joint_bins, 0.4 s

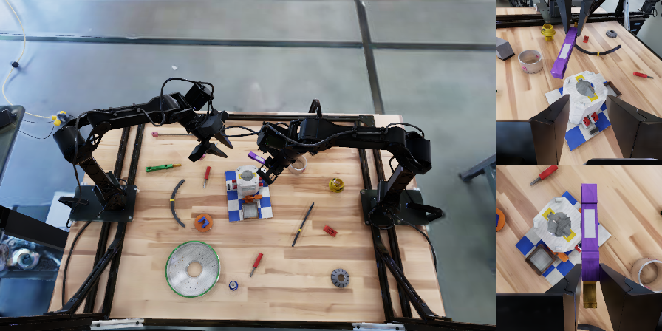R joints -10 99 88 -59 3 27, 81 -72 180, 11 31 -95, 79 -61 -11, 16. L joints 38 95 67 -29 50 41, 126 73 190, -40 -74 -54, -91 39 13, 35. Camera -314 6 1024, 42 0 -91, 1 -100 1

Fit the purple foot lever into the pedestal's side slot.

127 133 138 124 121 114 0 128 128 128 128 128 128 109
